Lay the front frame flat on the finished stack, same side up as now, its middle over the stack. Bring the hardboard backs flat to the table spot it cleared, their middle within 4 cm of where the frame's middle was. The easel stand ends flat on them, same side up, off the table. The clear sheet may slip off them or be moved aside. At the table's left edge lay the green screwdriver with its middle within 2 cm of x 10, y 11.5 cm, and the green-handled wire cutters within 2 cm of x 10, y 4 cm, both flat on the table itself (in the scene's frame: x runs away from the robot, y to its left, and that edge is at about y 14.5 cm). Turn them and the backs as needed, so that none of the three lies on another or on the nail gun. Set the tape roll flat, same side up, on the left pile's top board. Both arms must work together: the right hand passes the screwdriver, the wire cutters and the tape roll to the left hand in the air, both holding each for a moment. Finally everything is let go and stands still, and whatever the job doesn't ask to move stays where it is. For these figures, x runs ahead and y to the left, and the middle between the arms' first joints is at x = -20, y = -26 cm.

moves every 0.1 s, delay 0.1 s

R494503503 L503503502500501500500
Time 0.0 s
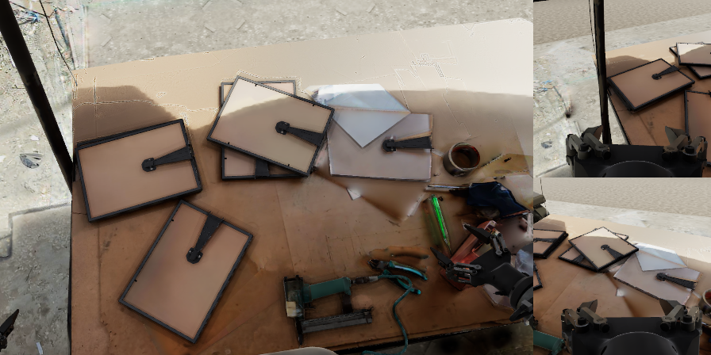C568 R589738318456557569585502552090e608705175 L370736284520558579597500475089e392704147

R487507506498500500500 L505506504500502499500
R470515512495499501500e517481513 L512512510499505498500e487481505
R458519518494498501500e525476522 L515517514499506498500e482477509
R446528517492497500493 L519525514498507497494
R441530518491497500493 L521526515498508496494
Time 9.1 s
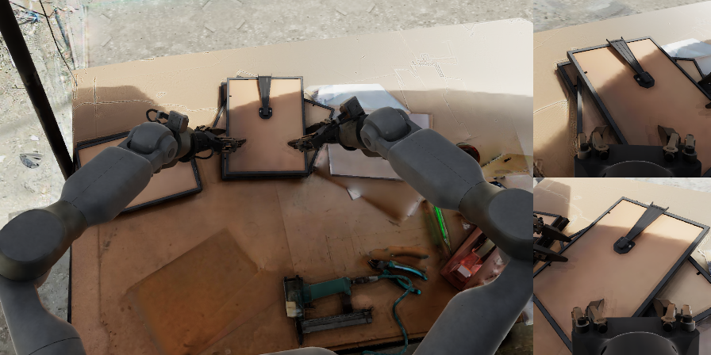C568 R518784397445577532569521569072e602683300 L477784398555570546580473447070e399691294

R523477482501494498500 L490479486502505502500
R528478470501490496500e521477477 L492482475502508502496
R536481458501488495500e525476469 L493487463502511502488
R541484452501486494500 L491490458502512503490
R543488447501486495500 L491493454502512504500
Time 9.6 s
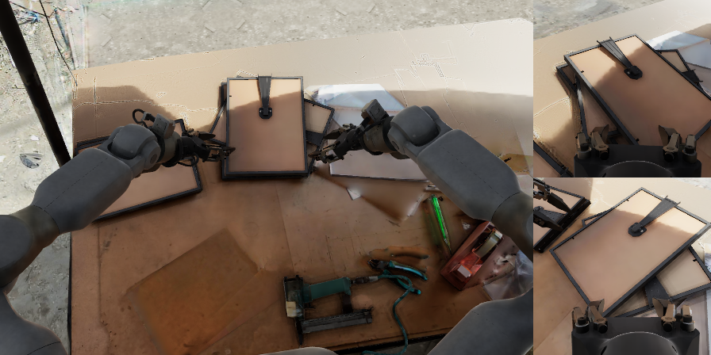C568 R531775382445580523557516581072e611675290 L472777387557571542574478437071e390682289

R542489447501488495500 L492492455503513503500
R542492447501490495500 L492492454502513503500
R540494447501491495500 L490493455502512503500
R540497446501493495500 L492492455503512502500
R538498447501495496500 L491493454503511503500
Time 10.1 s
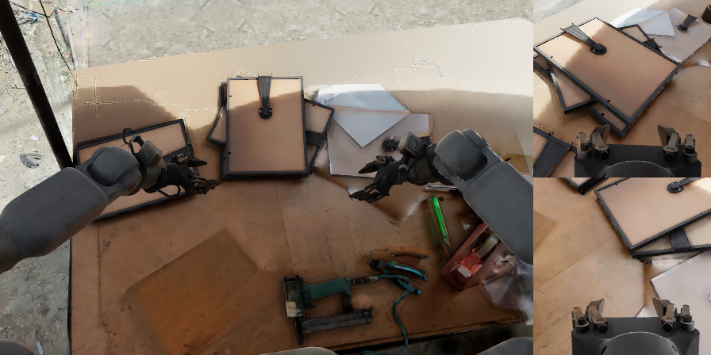C568 R553773355451586512539509592072e625678267 L466774365560573532560486421070e379674278

R537500447501497496500 L491493454503511503500
R536503448502498496500 L493492454503511502500
R534505449502500497500 L491493454503511502500
R534507449502502497500 L491493454503511502500
R536512447501504496500 L492492455503510502500
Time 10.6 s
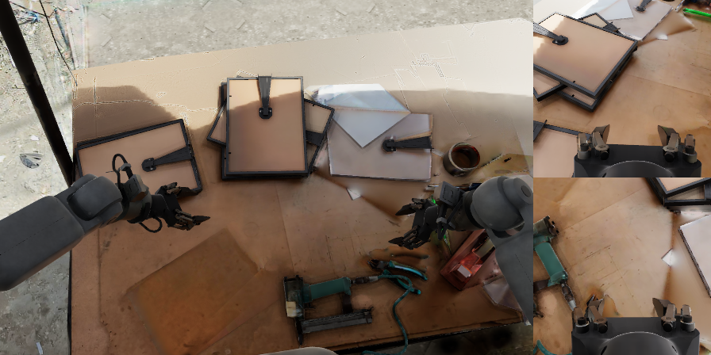C568 R574775329461591510533503594072e632700235 L461772343561575525544493411070e370668265

R537515445500505495500e487512433 L492492455503510502500e480499468
R534516448499506495500e488496440 L493492458503510502500e482502468
R534517451498506494500 L494493462502508501500
R525514464498504496500 L497494472502506501500
R516509475499503498500e494484474 L498496481501504501500
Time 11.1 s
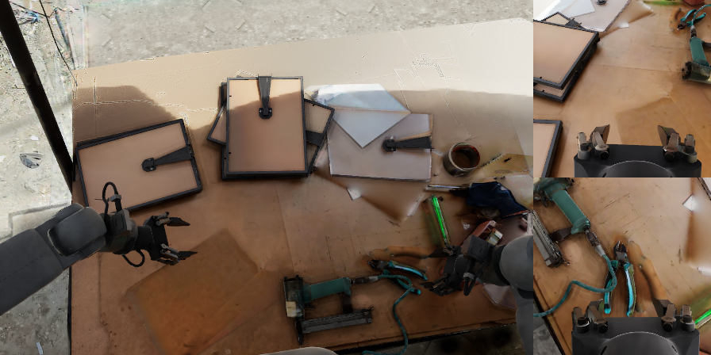C568 R591781306470595513539500592072e627707207 L457769323562577519530499405070e362667251

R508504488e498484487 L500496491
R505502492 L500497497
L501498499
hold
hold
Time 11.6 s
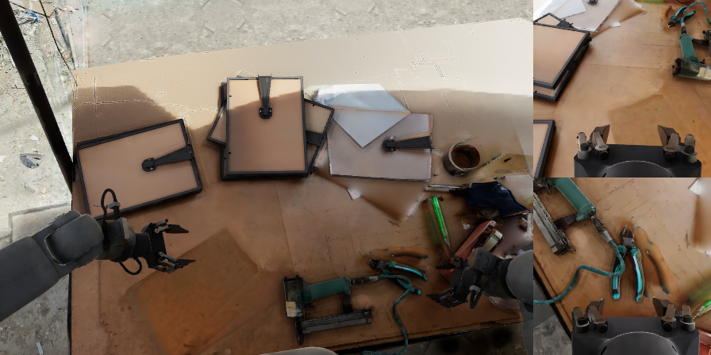C568 R594783302472595513541500591072e626703202 L457769319561577517528499404070e361667248

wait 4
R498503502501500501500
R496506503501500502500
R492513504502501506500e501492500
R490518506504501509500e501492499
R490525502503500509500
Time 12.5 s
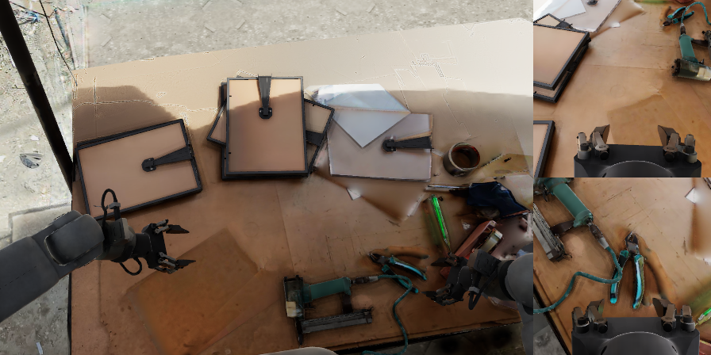C568 R591786304466593517541498591072e625703201 L457769319562577517527500404070e361667248

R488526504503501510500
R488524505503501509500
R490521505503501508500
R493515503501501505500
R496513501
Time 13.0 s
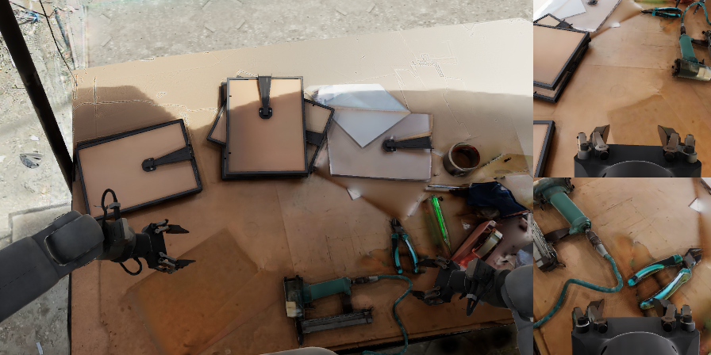C568 R586795307453585522541499591072e625705202 L457769319562577517527500404070e361667248

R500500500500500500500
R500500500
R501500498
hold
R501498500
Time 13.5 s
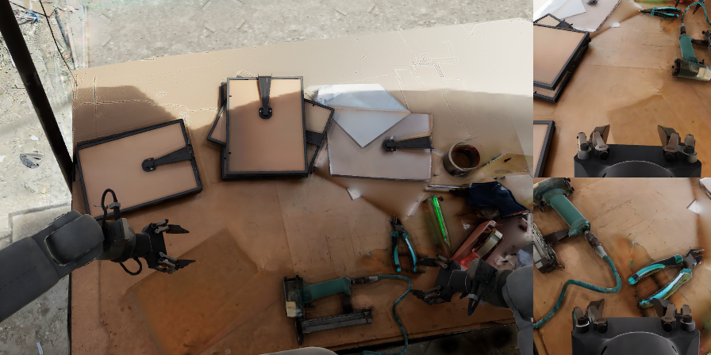C568 R586795307452585523541499591071e625705201 L457769319562577517527500404070e361667248

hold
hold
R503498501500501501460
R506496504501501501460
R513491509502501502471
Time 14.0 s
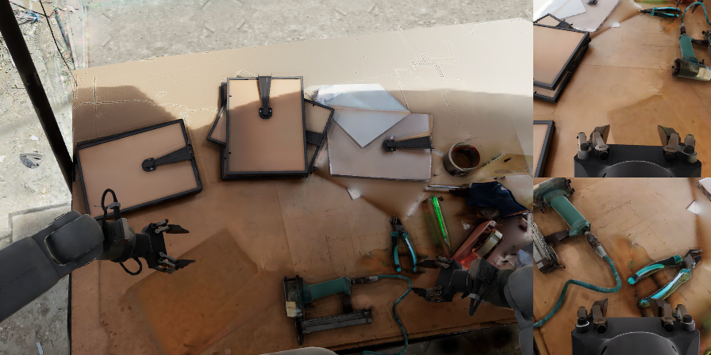C568 R586794307452585523541499591062e625705201 L457768319562577517527500404070e361667248

R517487513502502503490
R516487517502507503516
R510487518503512503517
R501489517503518504530
R493491515503522504522
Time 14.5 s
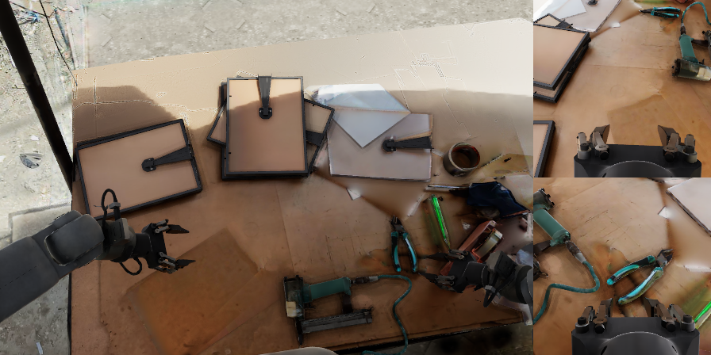C568 R592789313451582530550498587046e624706201 L457768319562577517527500404070e361667248

R488493512503524503521
R487494510502524503511
R487496508501524503505e482513479
R488498507501524502500e484512483
R488503501498524500500
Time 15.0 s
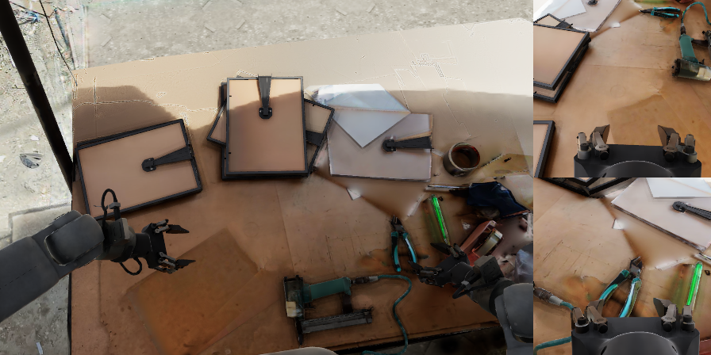C568 R589786320468579553584499554074e617714190 L457768319562577517527500404070e361667248

R487504501497524500500
R488508495495521499500e522461515
R488509494494518499500e518478519
R489507496496512500500
R491503500498507500500
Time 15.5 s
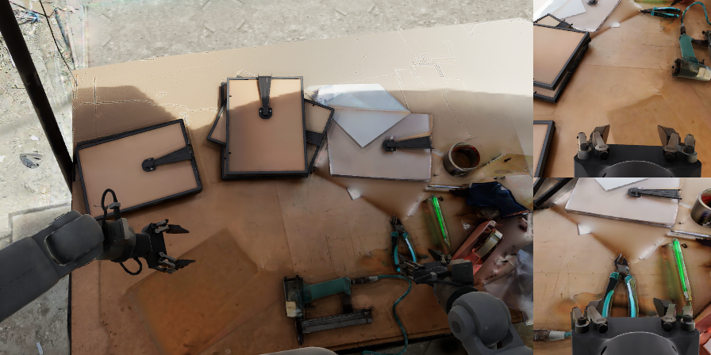C568 R586788321491581558599500516074e621705192 L457768319562577517527500404070e361667248

R495501501499503500500e506494509
R496499502e507489508
hold
hold
hold
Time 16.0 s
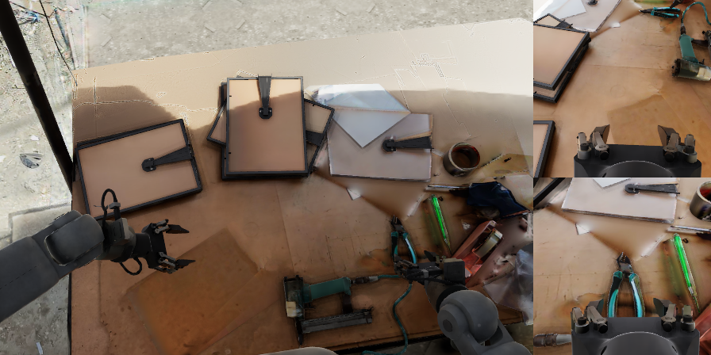C568 R584788320493582557599500512074e623704195 L457768319562577517527500404070e361667248

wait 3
R500504500
R500507501
R500515502500499500500e512481516
R500519504500498500500e516475524
R500524499498497499500
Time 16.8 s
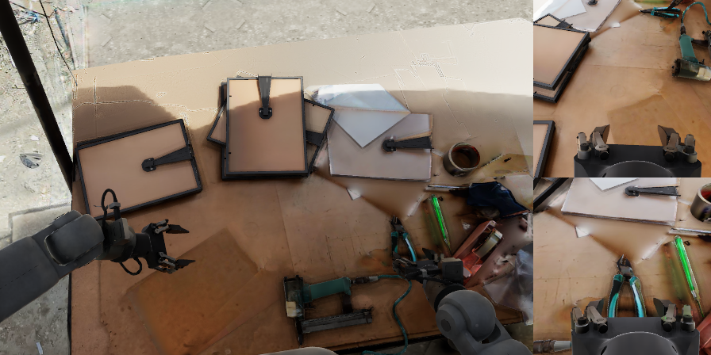C568 R584791323493581558599500512074e625701198 L457768319562577517527500404070e361667248

R499522500498497499500
R499515501e509488520
R499509502e508487519
R500506500499499499460
R501504499500500500460
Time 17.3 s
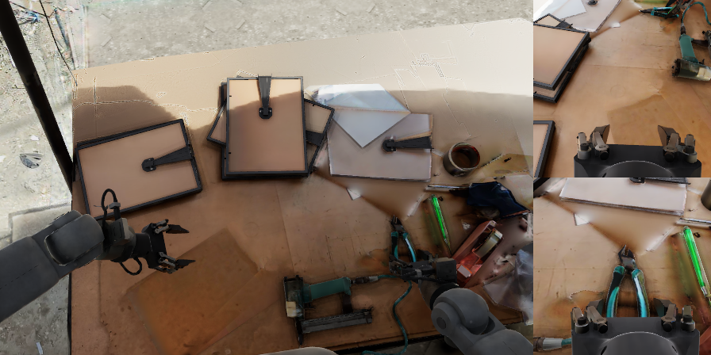C568 R583798323492582557599500515069e629695208 L457768319562577517527500404070e361667248

R501502500500500500460
R501503499499500500468e502496504
R501502498499500500468e502496504
R502502498499500500468
R502503498
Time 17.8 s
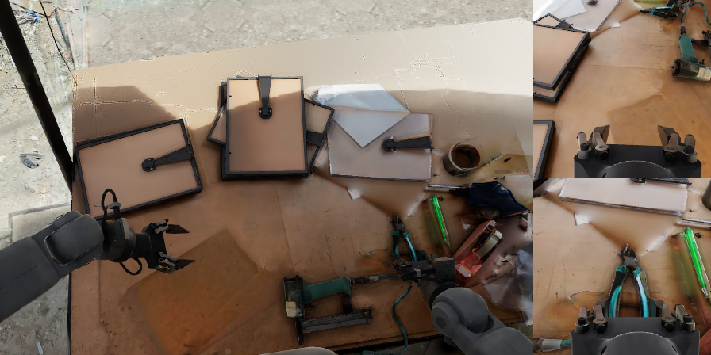C568 R583798324491582557599500515057e630693209 L457768319562577517527500404070e361667248

R501502498
R501502498
R501502498
R501502498
R501502498
R501502498
R501502498
R501498498 L501500501
R501494498 L503501501
R495486501500497500490 L507502502
R487478507501494500490e502489503 L509503502
R470477514502487500490e506486518 L511503502
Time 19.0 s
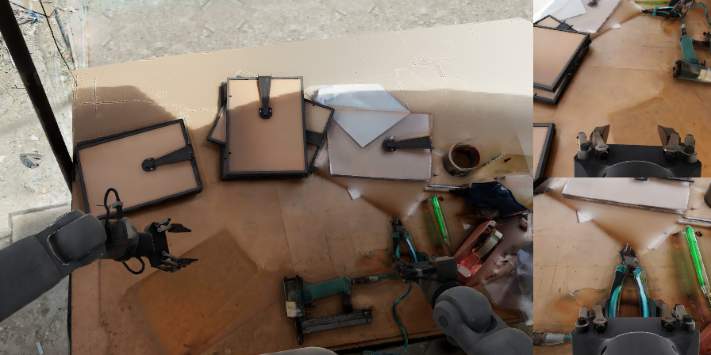C568 R583796323490583555598500517057e630693210 L458769320562577518527500404070e362667250

R455481517501479500490 L512503503
R441485519501472500490 L513503503
R436486523502469500490 L513503504
R432488520502467500490 L512504504
R431488519502467500490 L512504504
